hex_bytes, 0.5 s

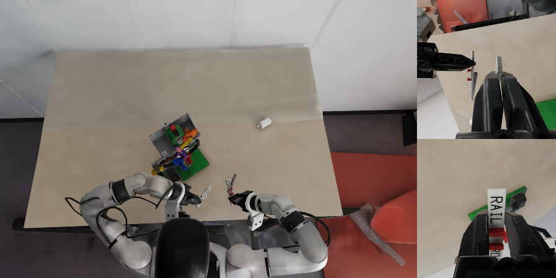R 91 982 183, -59 76 28, -78 -44 -44, 15. L -27 912 158, 62 78 -14, -76 63 15, 4. Camera 1092, 1 92 38, 100 -1 0

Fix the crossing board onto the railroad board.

7EB8298077857E971CFFF7FD73A83886D85988DFFF
